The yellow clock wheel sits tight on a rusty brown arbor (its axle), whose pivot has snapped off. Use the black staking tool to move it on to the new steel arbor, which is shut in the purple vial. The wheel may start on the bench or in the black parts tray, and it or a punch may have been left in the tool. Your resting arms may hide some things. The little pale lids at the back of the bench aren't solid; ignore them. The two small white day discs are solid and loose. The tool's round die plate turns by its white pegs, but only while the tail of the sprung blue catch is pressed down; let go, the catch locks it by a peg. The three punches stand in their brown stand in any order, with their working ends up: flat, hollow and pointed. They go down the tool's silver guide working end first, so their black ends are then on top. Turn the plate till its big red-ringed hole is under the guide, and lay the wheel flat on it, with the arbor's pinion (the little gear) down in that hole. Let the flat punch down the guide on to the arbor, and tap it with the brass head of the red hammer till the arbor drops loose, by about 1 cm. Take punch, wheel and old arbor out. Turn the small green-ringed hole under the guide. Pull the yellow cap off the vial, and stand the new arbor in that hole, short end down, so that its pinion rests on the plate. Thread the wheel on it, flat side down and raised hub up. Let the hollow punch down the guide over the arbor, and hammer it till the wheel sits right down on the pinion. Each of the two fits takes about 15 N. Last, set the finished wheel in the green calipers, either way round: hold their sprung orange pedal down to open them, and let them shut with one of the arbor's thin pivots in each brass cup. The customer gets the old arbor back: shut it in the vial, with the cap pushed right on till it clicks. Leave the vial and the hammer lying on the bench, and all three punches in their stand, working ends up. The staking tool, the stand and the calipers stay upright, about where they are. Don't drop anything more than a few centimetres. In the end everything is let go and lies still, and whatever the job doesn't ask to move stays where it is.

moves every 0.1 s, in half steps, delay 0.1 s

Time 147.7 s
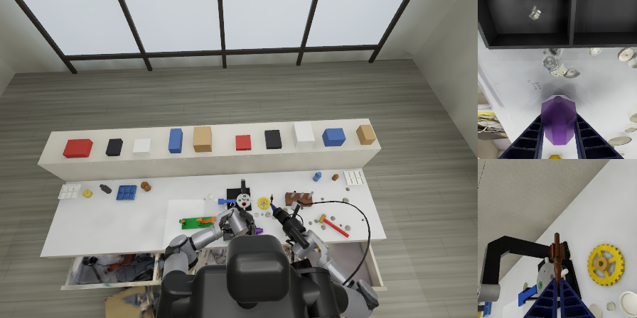C560 R539796349461542582561578489005e607750240 L521828319534594503491500600031e438758283

R500502498
hold
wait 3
R503502492511490491495
R503504486521480483495
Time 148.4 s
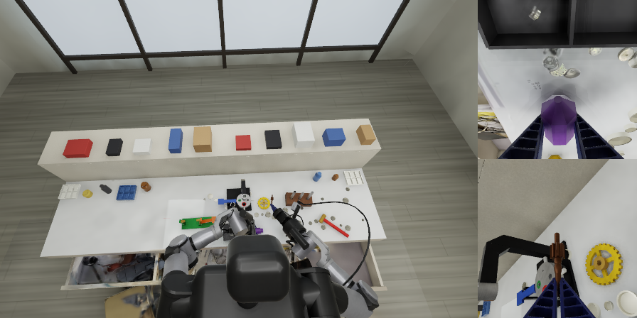C560 R539796349461541582562578491005e607749240 L521828319534594503491500600031e438758283

R503512482521476483495
R503512480521476483495
R503514480521476481495
R501514480519474481495
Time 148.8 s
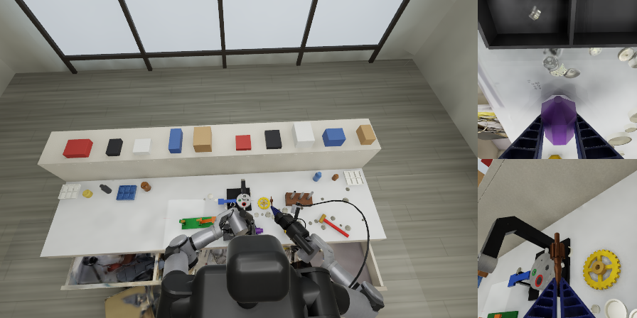C560 R539797346451532581571568516005e610746239 L521828319534594503491500600031e438758283

R501514482519474483495
R501514484519474483495
R501518482517474483495
R499516482517472483495
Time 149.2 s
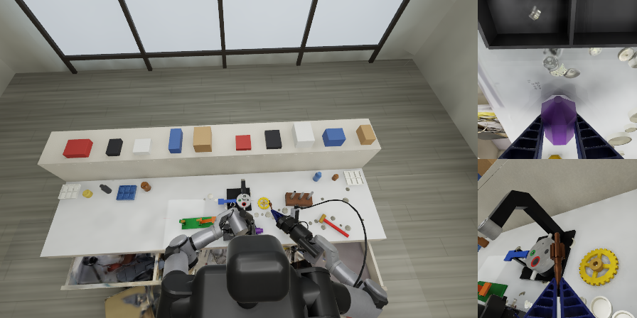C560 R539800341440528575574555539005e613743241 L521828319534594503491500600031e438758283

R499518480517470483495
R501518480517472483495
R501520482515472481495
R501520482515470483495
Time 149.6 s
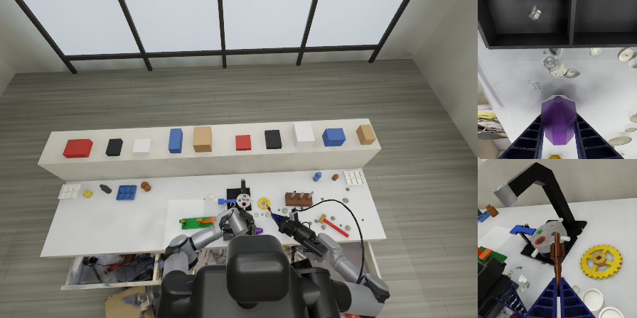C560 R539804337428528564569539561005e615740245 L521828319534594503491500600031e438758283

R501520482515470483495
R503524482513470483495
R503522482511468483495
R505522482511470481495
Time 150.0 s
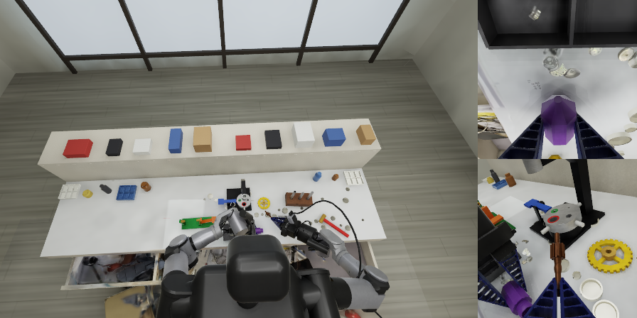C560 R539808332419531549557523579005e616738252 L521828319534594503491500600031e438758283

R505524482511470481495
R503526480509468483495
R507524482509468483495
R509522485507468480495
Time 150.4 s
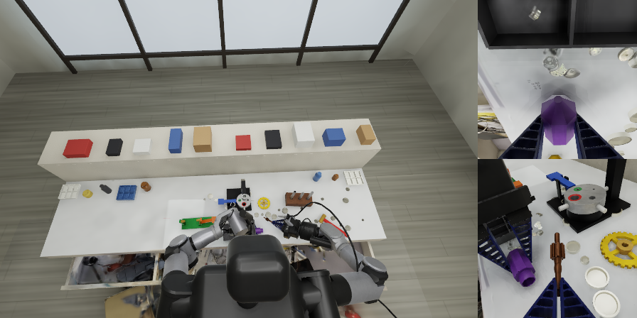C560 R540814328414540532539510592006e616736260 L521828319534594503491500600031e438758283

R509522485505468480495
R509522487505468480495
R511522487503468480495
R513520489503468480495
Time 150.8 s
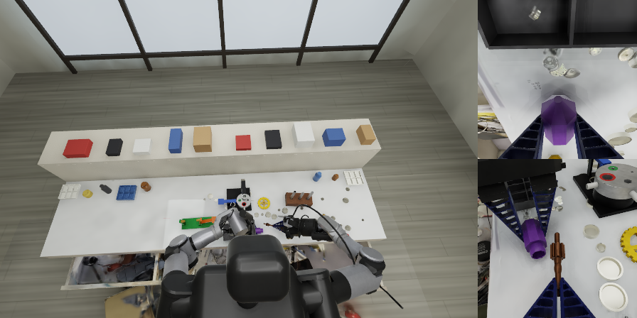C560 R542819324415551513516501599005e615733268 L521828319534594503491500600031e438758283

R515520491501470480495
R513516493501474482495
R506508496501482488495
R498508498498492494495
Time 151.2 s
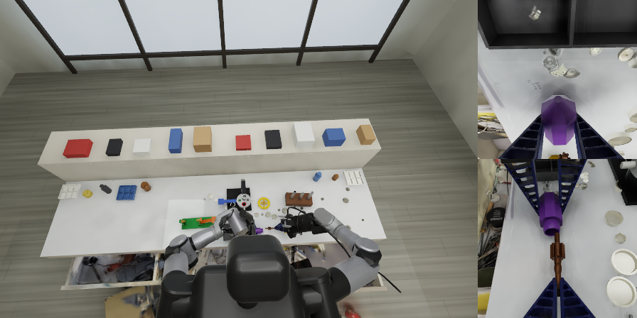C560 R545823322422562497496499600006e613731275 L521828319534594503491500600031e438758283

R496510500500496498495
R496512500500496498495
R496512498
R494510500500496498495
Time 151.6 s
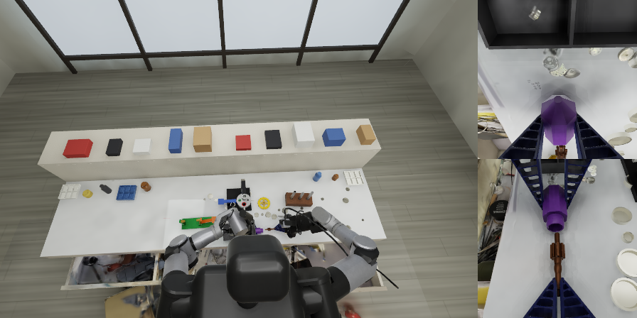C560 R544825321424564495492499600006e612732277 L521828319534594503491500600031e438758283

R496510500
R498504502
hold
hold
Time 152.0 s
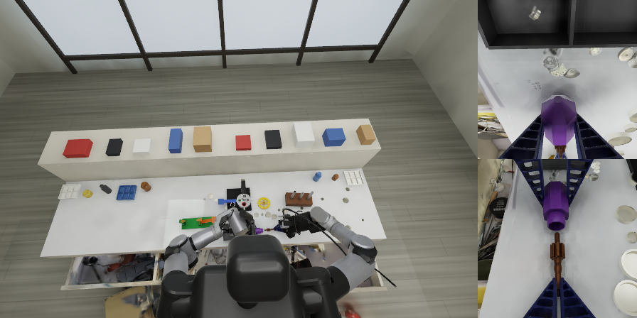C560 R544826321424565494491499600006e611733278 L521828319534594503491500600031e438758283

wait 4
R488498499
R480498497
R484498499
R488500499
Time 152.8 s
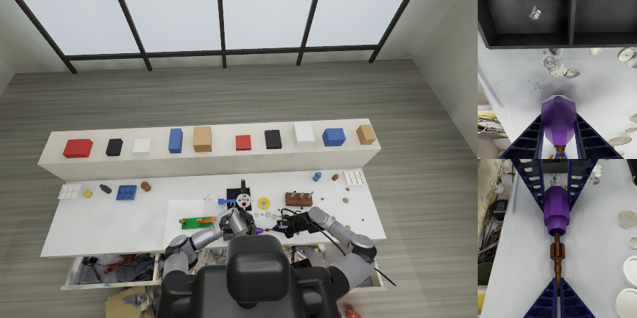C560 R542826321424565493491499600006e611733278 L521828319534594503491500600031e438758283

R486500501
R484498499
R490498499
R494500500
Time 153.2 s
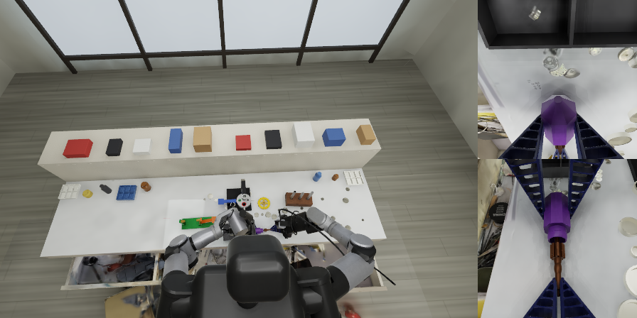C560 R539826320424565493490499600006e611733279 L521828319534594503491500600031e438758283

R496500502
R492500501
R490500501
R490500499
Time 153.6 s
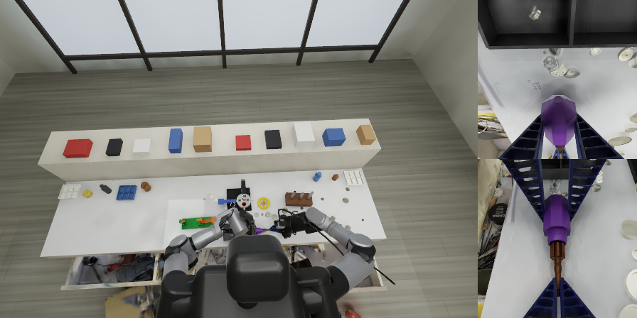C560 R538826320424565493490499600006e610733279 L521828319534594503491500600031e438758283

R490498499
R494498500
hold
hold
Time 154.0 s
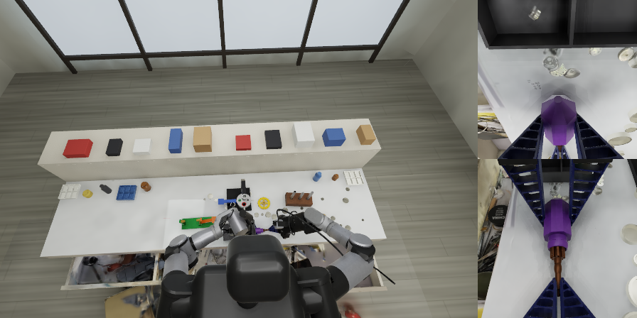C560 R537826320424565493490499600006e610733279 L521828319534594503491500600031e438758283

hold
R490500501
R482500499
R480500499
R488500499
R490500501
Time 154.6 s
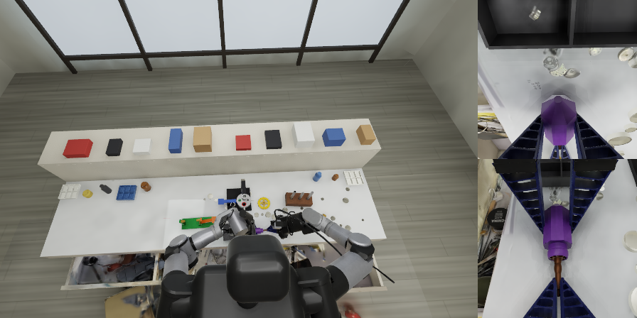C560 R534826320424565493491499600006e610733280 L521828319534594503491500600031e438758283

R488500499
R488500499
R488500499
R488500501
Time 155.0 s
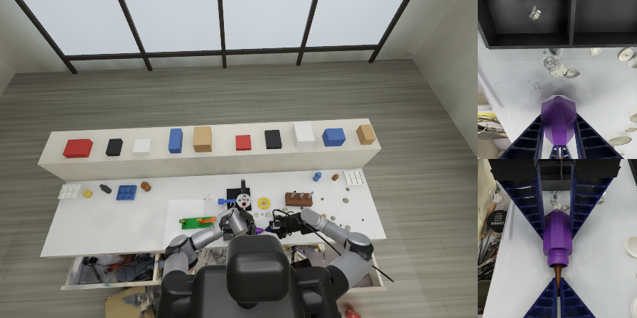C560 R532826320424565493491499600006e609733280 L521828319534594503491500600031e438758283

R490500499
R496500500
hold
hold
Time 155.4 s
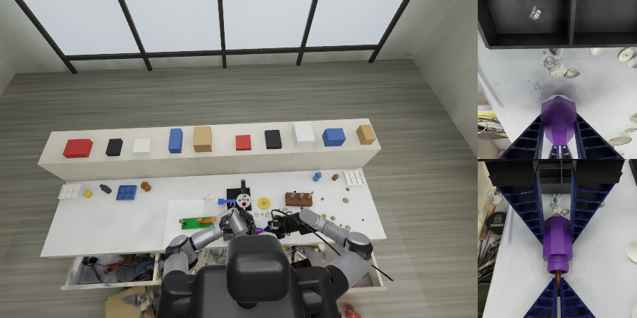C560 R530826320424565493491499600006e609734281 L521828319534594503491500600031e438758283

hold
R500500502500502500515
R500500502500502500515
R500500500498500500511
hold
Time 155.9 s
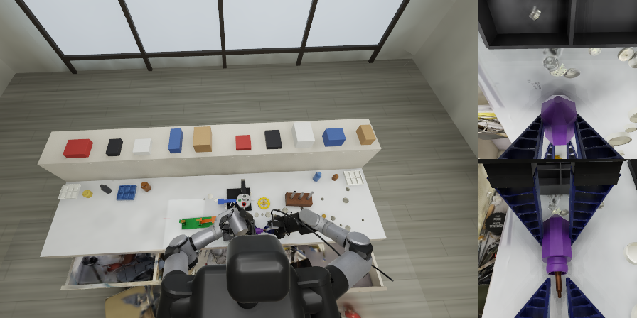C560 R530826320424565494491499600018e609733281 L521828319534594503491500600031e438758283

hold
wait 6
R530472500500500498505
R560446502500500498505
R576460507502500496515
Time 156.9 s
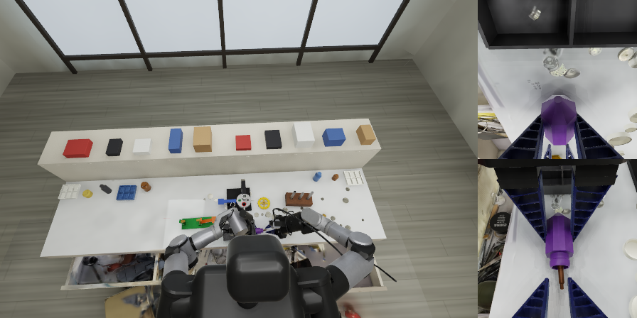C560 R534822320425565493491500600022e611731280 L521828319534594503491500600031e438758283

R572486501502500496513
R572498501500500494507
R548500503
R548498503500500496513
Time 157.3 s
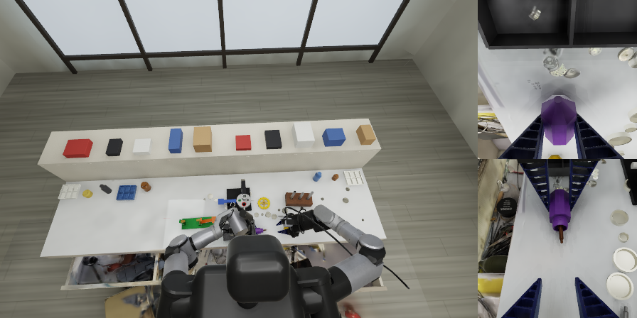C560 R548819320427568493490500600035e616725277 L521828319534594503491500600031e438758283

R564496500500500496513
R574498503500502494507
R550498501
R540498503
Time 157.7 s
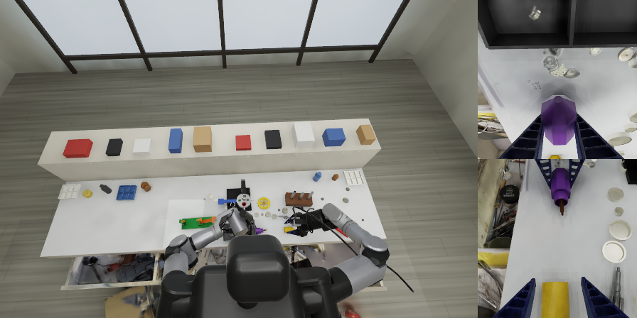C560 R560818321428570493490500600048e617722275 L521828319534594503491500600031e438758283

R540498501502500498500
R540500501
R532500500500500496500
R526500502
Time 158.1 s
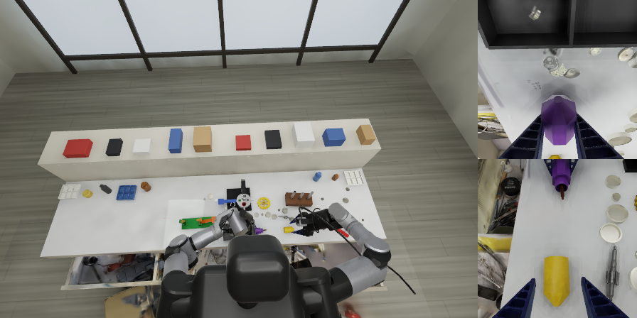C560 R567817321429570493490499600048e618722274 L521828319534594503491500600031e438758283

R522498502
R518498503
R514498503
R514500501
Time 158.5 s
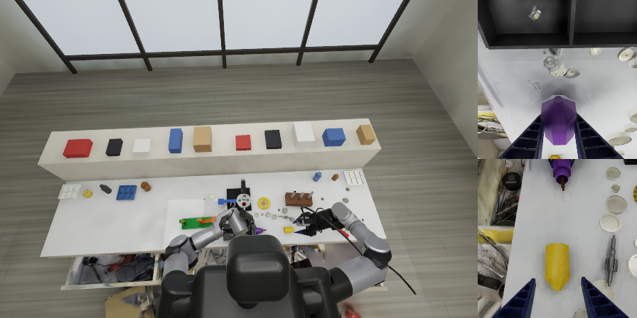C560 R570817321430571493490500599048e618721274 L521828319534594503491500600031e438758283

R514500501
R514500501500500498500
R508500499
R504500498
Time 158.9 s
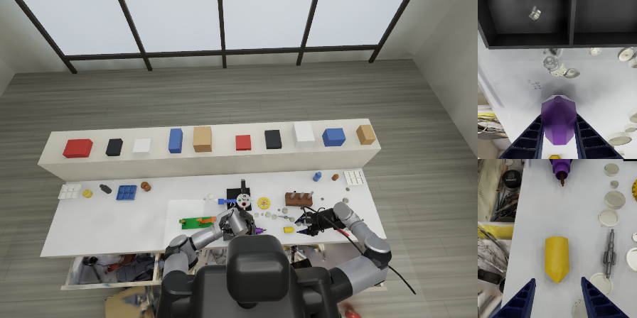C560 R573817321430571493490500600048e618721274 L521828319534594503491500600031e438758283

hold
hold
R504500500
R504500500
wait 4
R486516499
R474530496
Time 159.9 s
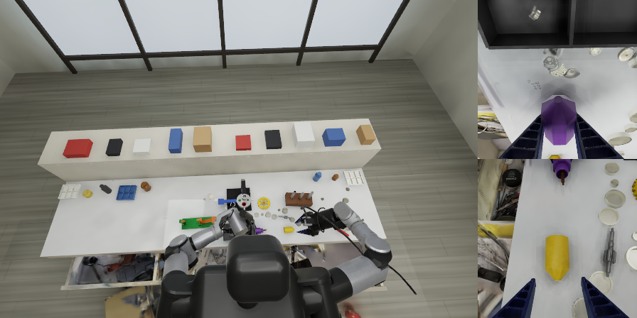C560 R573817321431572493490499599048e618721274 L521828319534594503491500600031e438758283

R474526494
R480520495
R480520497
R480518497
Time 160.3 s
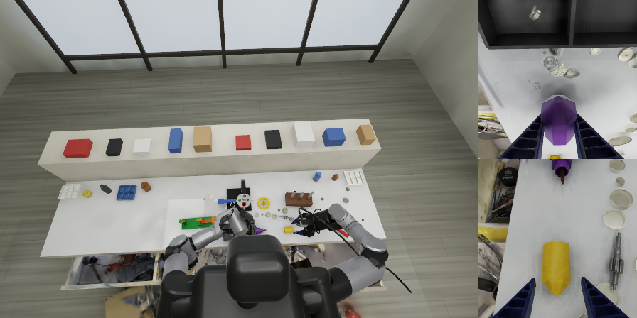C560 R568822321431572494490499600048e617724275 L521828319534594503491500600031e438758283

R484514497
R488512497
R490510499
R490510497
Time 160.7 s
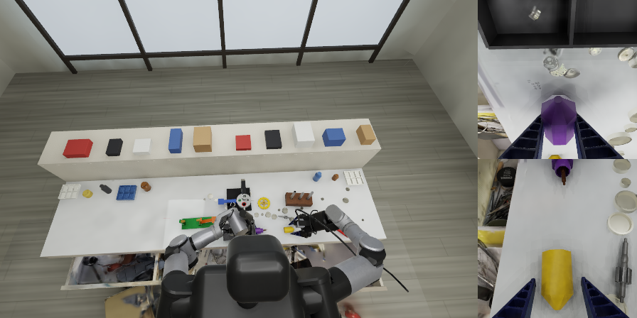C560 R566825321431572493490499599048e616726276 L521828319534594503491500600031e438758283

R492510499
R490510499
R492508499
R496504500
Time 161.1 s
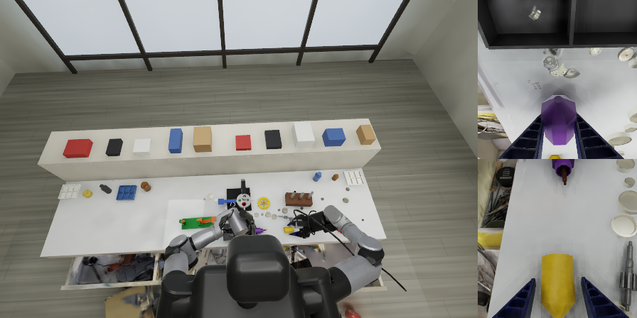C560 R564827320431572493490500599048e615728276 L521828319534594503491500600031e438758283

hold
hold
hold
R498500500500500500460
R498500500500500500460
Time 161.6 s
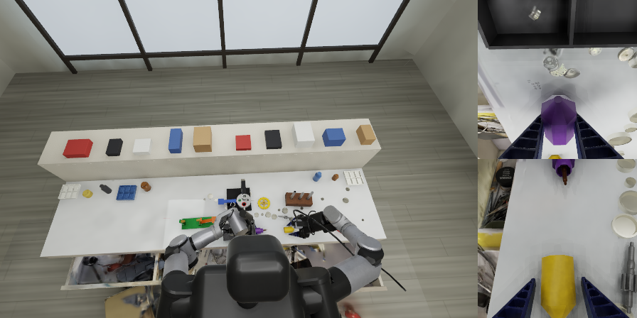C560 R564827320431572493490500600041e615728276 L521828319534594503491500600031e438758283

R498500500500500500466
R500500502500500500470
R500500500500500500470
R500500500500500500470
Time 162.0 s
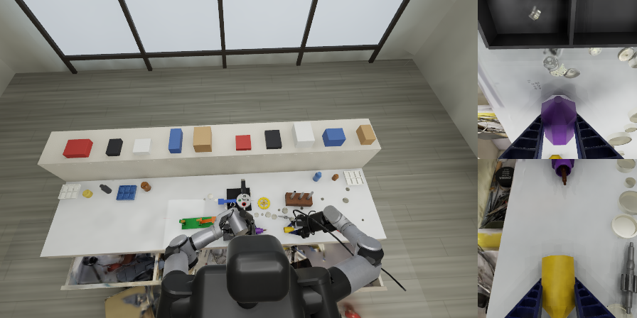C560 R564827320431572493490500600031e615727276 L521828319534594503491500600031e438758283

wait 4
R484476499
R470454500
R446468502
R430496503
R432506499
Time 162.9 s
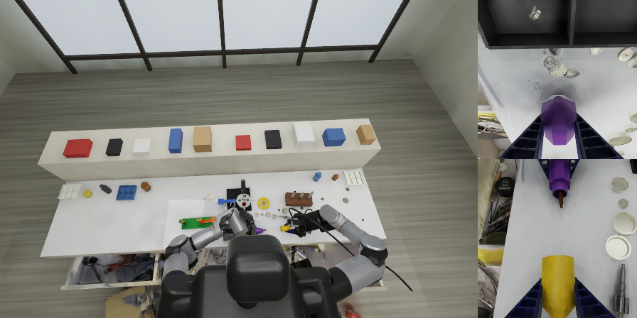C560 R556822321431572494491500600031e616724276 L521828319534594503491500600031e438758283

R440508502
R446510500
R452508501
R472504500
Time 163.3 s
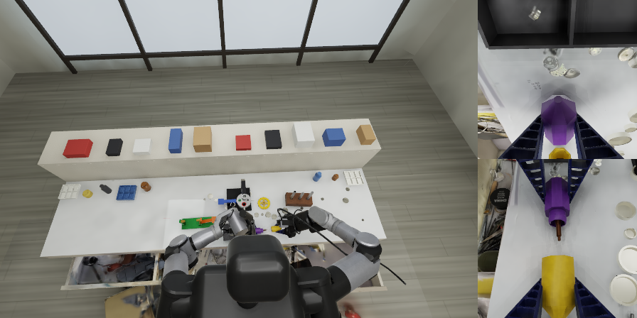C560 R544824321431572493490500600031e613727279 L521828319534594503491500600031e438758283

R480508501
R482514499
R484514499
R488506501
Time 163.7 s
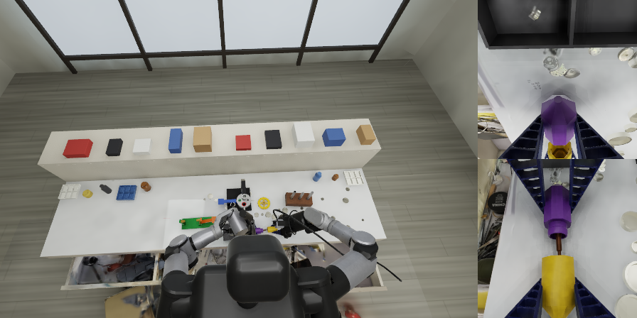C560 R540826320431572493490500599031e612729281 L521828319534594503491500600031e438758283

R486500501
R484498501
R484500499
R486500499
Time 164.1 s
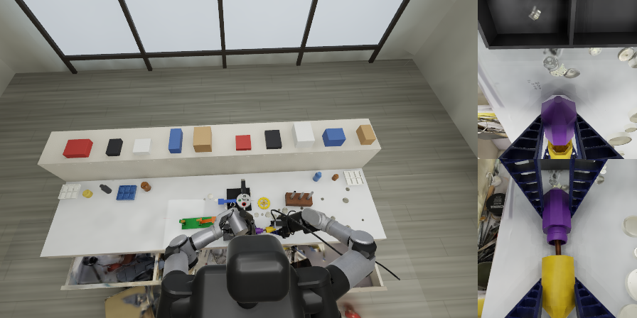C560 R538827320431572493490500600031e611729281 L521828319534594503491500600031e438758283

R486500499
R488500499
R492500499
hold
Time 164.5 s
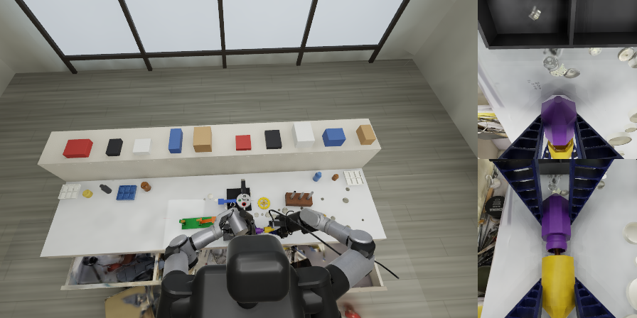C560 R536827320431572493490500600031e610730282 L521828319534594503491500600031e438758283

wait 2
R492500497
R486500497
R484500497
R486500497
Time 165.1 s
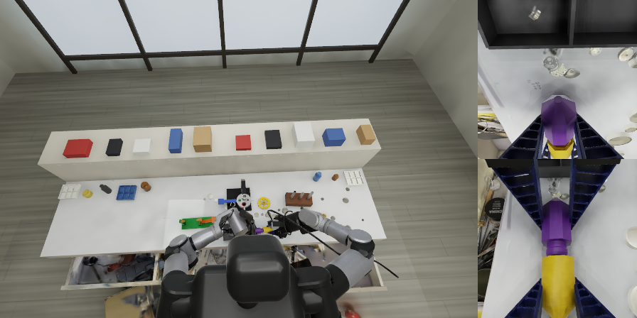C560 R534827320431572494490500600031e610730283 L521828319534594503491500600031e438758283

R484500497
R482500499
R484500499
R490500499
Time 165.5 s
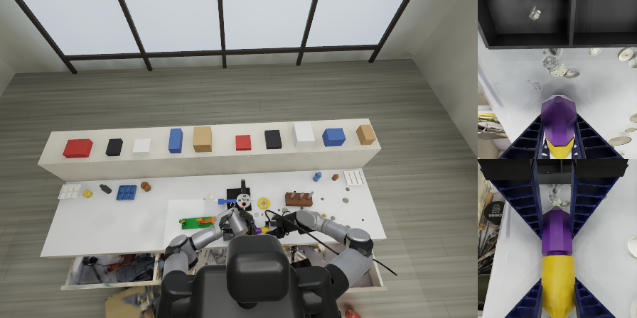C560 R531827320431572493490500600031e609730283 L521828319534594503491500600031e438758283

R492500499
R488500499
R484500499
R482500497
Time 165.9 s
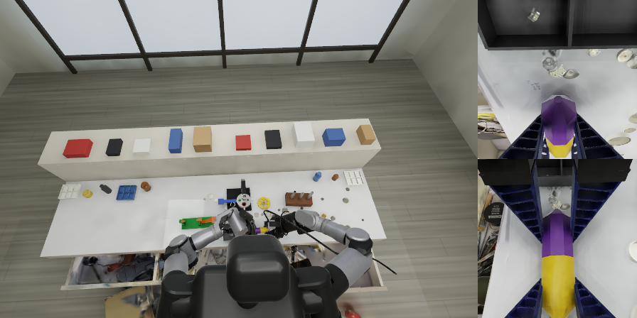C560 R530827320431572493490500600031e609730284 L521828319534594503491500600031e438758283

R482500497
R484500497 L504500498
R484500495 L504500496
R484500495 L504500496
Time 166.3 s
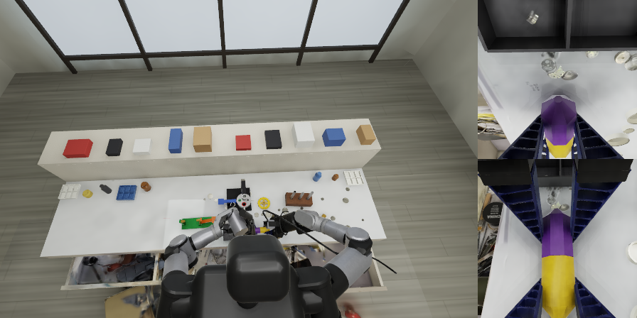C560 R530827320432573494490500600031e608730284 L520828319533594503491500600031e438758283

R484500495 L504500496
R486500495 L506500496
R486500495 L506500496
R486500495 L506500496
R486500495 L506500496
R486500495 L506500496
R486500495 L506500496
R486500495 L506500496
R486500495 L506500496
R486500495 L506500496
R486500495 L506500496
R486500495 L506500496
R490500495 L506500496
R494500496 L506500496
R498500496 L506500496
R502500496 L506500496
R502500496 L506500496
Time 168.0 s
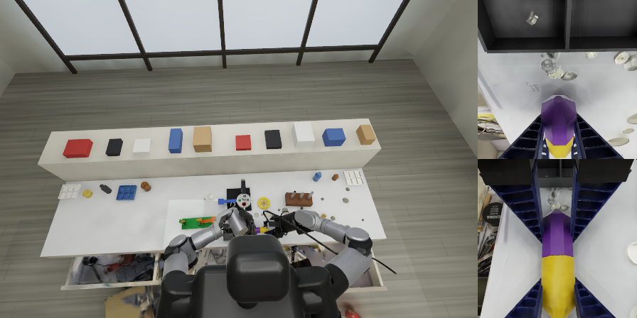C560 R530827320431572494490499600031e609730284 L520828319533594503491500600031e438757283

R502500496498502502516 L506500496500500498516e495494508
R500500498498502502516 L504500496500500498516e495494508
R498500498500500500513 L500500498500502500513
L496500504
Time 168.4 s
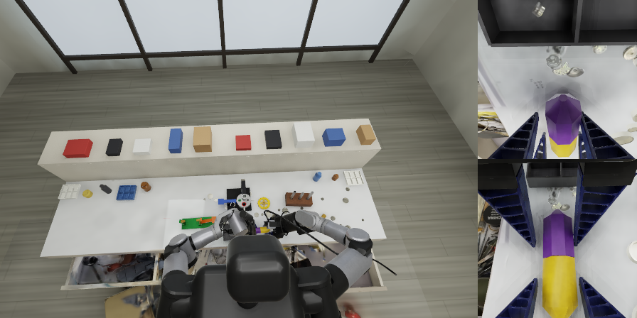C560 R530827320430572494491500600044e609730284 L521828318534594503491500600045e438757284

L498500504
hold
hold
hold
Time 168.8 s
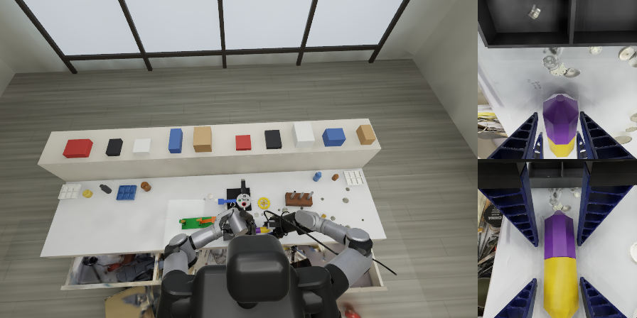C560 R530827320431572494490499600045e609730283 L521828319534594503492500600045e437756284

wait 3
R518466503500502502500 L486458501
R536432506502502504500 L474418502500504500500
R517448513509510513500 L462432525510518501493
R489476513514516523500 L451466537516530505493
R490494501507512515500 L466488526508520505500
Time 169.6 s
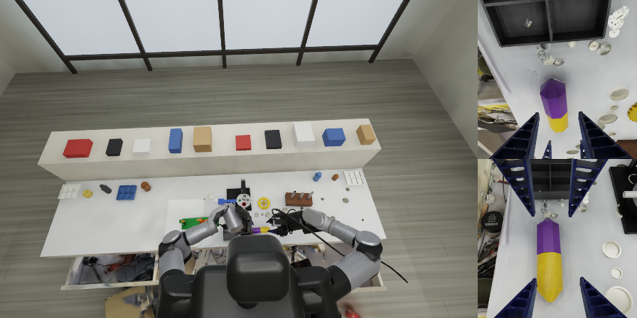C560 R533817323425567501496493600045e614725279 L514817321533594503501496600041e431752287

R489494509509516513500 L470488528510520503493
R479488519515520521500 L453488537516530505493
R475490514512524523495 L445486544518530507491
R475488518513528521495 L451486543518530507494e478484502
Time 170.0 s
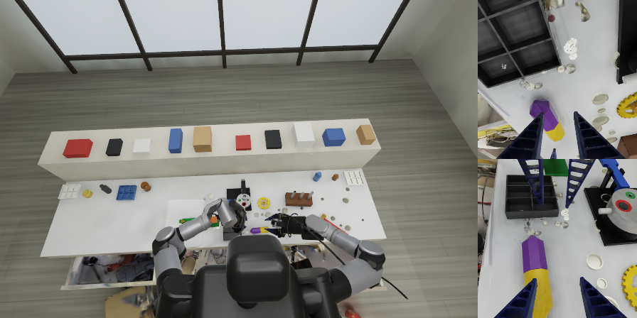C560 R530815326419556517510484598044e616731270 L505815327530595506521488597031e426747290

R475488516511530519495 L451490541519530509491e478488500
R473488516509532519500 L451492537519530509494
R473488518507534517500 L455492535521530510492
R473490518505534514500 L462492533521530510495
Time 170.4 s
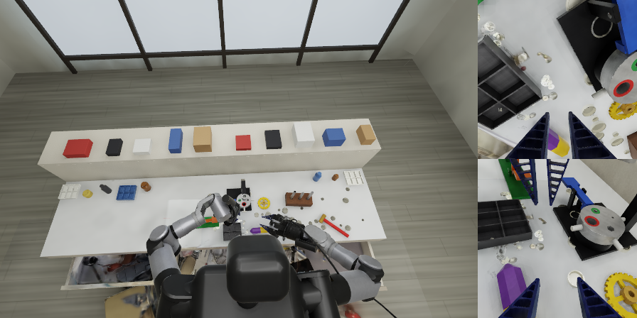C560 R524812331419542540534479592039e614740259 L495813336526596513544476587021e421744291

R471490516505534514500 L464494530521530510493
R471490516503534512500 L466494530523530512495
R473494516499536510494 L468496528523530514494
R471494516497536508494 L472496526521528512500
